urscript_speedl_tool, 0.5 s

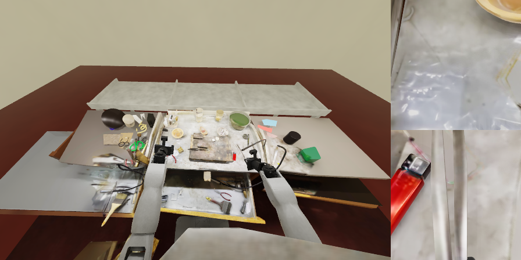R 383 785 350, -17 70 69, 97 2 23, 16. L -233 734 437, -10 63 77, 99 16 0, 89. Base. Camera 1114, 0 77 63, 100 0 0

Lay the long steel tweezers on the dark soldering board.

speedl(in_tool([0.062, -0.117, 0.054, -0.22, 0.01, 0.18]), a=5) # right
rq_move(255) # right
speedl(in_tool([0.000, 0.000, 0.000, 0.00, 0.00, 0.00]), a=5) # left
rq_move(3) # left
set_base([0.000, 0.000, 0.000])
